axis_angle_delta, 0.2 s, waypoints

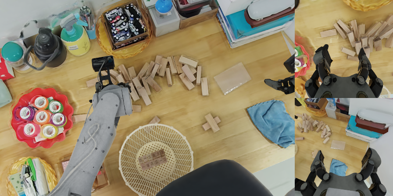R 350 -453 228, 80 21 -56, 26 -96 2, 121. L 535 28 82, 42 -9 -90, -23 -97 0, 83. Camera 209 49 1275, 20 -9 -98, -41 -91 0

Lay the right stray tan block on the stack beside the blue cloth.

left position: 2.1 2.3 -0.7; rotation: -0.01 -0.11 0.99 4.5; gripper: 8.4
